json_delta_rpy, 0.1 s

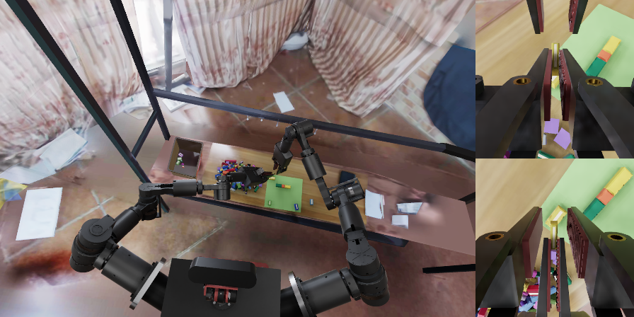R 566 -194 94, 0 1 -100, -84 -55 0, 23. L 545 -159 74, 41 -63 -66, -84 -54 -1, 6. Camera -89 -27 1435, 46 3 -89, 10 -99 2

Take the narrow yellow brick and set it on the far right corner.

{"right": {"position": {"x": -0.4, "y": 0.8, "z": -3.7}, "grip": 0.26}, "left": {"grip": 0.03}}
